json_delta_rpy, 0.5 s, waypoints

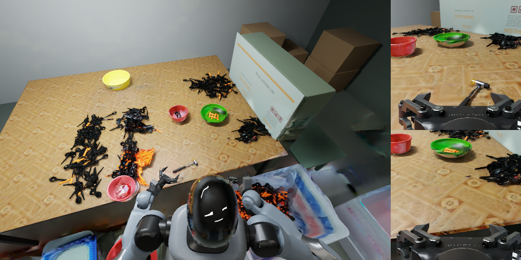R 418 -223 149, 79 9 -60, 13 -99 2, 103. L 433 212 113, 83 -44 -36, -48 -88 -2, 103. Camera -101 44 1251, 63 2 -78, 4 -100 1

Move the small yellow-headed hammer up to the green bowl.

{"left": {"position": {"x": 26.0, "y": 17.1, "z": -67.5}, "rotation": {"roll": 3.1, "pitch": 7.5, "yaw": -28.8}}}
